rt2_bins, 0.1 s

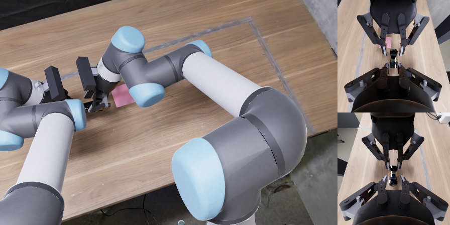R 580 97 121, 1 51 -86, 100 -1 0, 40. L 580 148 118, 0 -50 -87, -100 0 0, 23. Camera 36 49 1135, 39 -14 -91, -34 -94 0

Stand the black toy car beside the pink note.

0 128 128 128 128 128 128 135 128 128 128 128 128 128 254
